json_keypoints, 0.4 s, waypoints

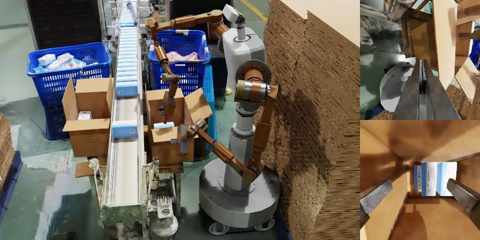R 373 -136 302, 27 1 -96, 7 -100 1, 79. L 317 145 312, 17 -65 -74, -11 -76 64, 0. Camera 458 1622 1490, -9 -82 -56, -99 10 0
{"right": {"points": [340.8, -137.4, 417.8, 370.1, -86.9, 301.9, 376.7, -185.7, 302.8]}, "left": {"points": [296.8, 223.3, 400.7, 315.9, 137.6, 318.3, 318.1, 152.8, 305.5]}}

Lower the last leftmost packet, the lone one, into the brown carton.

{"right": {"points": [352.1, -87.2, 531.4, 381.9, -33.3, 416.0, 388.8, -137.1, 416.3]}, "left": {"points": [292.9, 224.7, 397.3, 311.9, 139.2, 314.8, 314.2, 154.3, 302.0]}}
